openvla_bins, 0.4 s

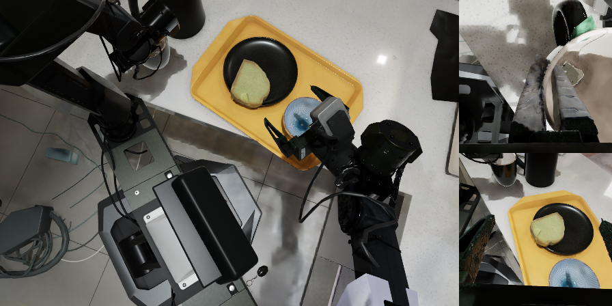R 115 -80 574, -54 -70 47, 81 -57 9, 100. L -230 -243 771, -28 -23 93, 78 -63 7, 9. Camera 812, 0 -20 -98

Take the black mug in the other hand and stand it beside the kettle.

128 127 128 129 128 128 254 129 131 141 128 128 128 0
